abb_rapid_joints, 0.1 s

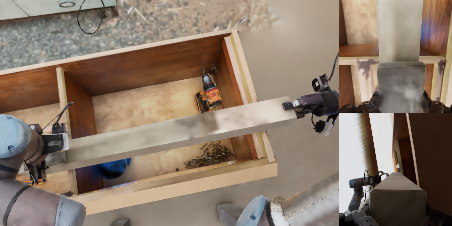R joints 37 -47 101 -57 -54 -258, 415 -382 451, -4 100 -4, -17 -5 -98, 78. L joints 64 -97 132 -117 -78 -118, 383 338 494, -2 25 -97, -100 -4 1, 68. Camera 292 -15 1229, 21 -3 -98, -14 -99 0
T_ROB_R: MoveAbsJ [37.1,-47.5,101.3,-57.2,-54.4,-257.6], vmax, fine, tool0;
T_ROB_R: g_MoveTo 77.8;
T_ROB_L: MoveAbsJ [64.1,-97.4,131.9,-116.9,-77.9,-118.1], vmax, fine, tool0;
T_ROB_L: g_MoveTo 67.6;

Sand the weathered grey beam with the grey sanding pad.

T_ROB_R: MoveAbsJ [36.6,-46.9,102.0,-58.1,-55.3,-267.6], vmax, fine, tool0;
T_ROB_R: g_MoveTo 48.6;
T_ROB_L: MoveAbsJ [63.6,-97.9,133.8,-118.5,-78.0,-118.7], vmax, fine, tool0;
T_ROB_L: g_MoveTo 47.9;
